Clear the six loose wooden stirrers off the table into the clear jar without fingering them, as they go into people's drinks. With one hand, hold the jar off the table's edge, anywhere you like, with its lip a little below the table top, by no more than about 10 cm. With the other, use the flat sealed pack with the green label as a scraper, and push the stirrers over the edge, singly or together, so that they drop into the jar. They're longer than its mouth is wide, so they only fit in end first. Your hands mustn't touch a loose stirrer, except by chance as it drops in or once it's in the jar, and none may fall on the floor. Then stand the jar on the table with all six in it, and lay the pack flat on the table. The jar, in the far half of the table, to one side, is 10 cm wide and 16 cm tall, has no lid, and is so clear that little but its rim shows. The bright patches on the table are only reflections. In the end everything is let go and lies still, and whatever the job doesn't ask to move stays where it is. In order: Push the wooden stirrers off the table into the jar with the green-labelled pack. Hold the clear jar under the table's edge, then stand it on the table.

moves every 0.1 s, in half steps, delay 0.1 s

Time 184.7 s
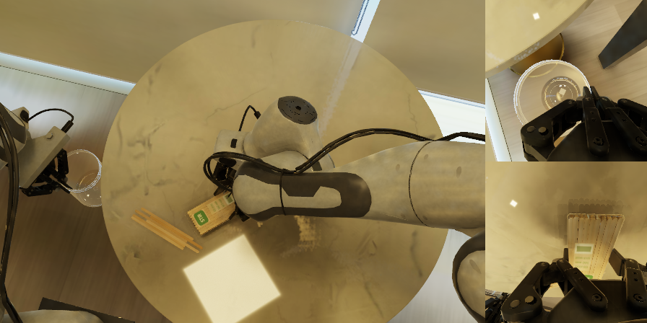C572 R490768310465591476550496413060e578635262 L399785326537589474443500418005e406625290

R541448409511572437490 L504500483500498500496
R548454411512576435490 L505500472500496500496
R549456415515578436490 L508500465500494500496
R548460413515578436490 L509498461500492500496
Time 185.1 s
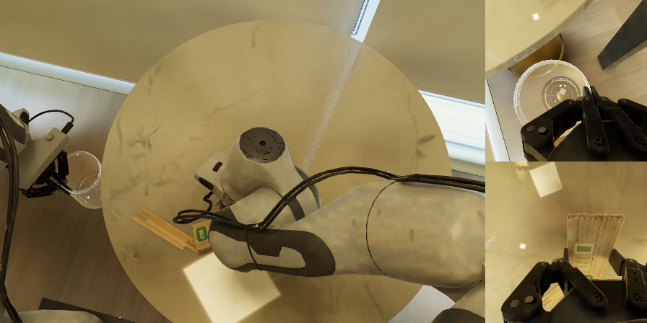C572 R493762296487598484517486402060e564620246 L399786324537589474443499418005e406625290

R546466414513576439490 L509496461502490500496
R540476415513574439490 L508494467504490501496
R536486416512572441490 L507494469506488500496
R528502431512564449490 L505494478507490502496
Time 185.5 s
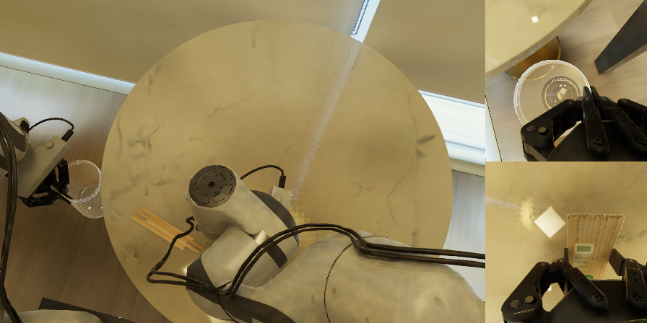C572 R498757282513598487477490403060e554613232 L400786319539588472445498416005e406625289

R519516444510554458490 L504496483507492502495
R507532469508538473490 L503496489507494502496
R495544489506526482490 L502496493506496500496
R483552506504516491490 L503496497506496500496
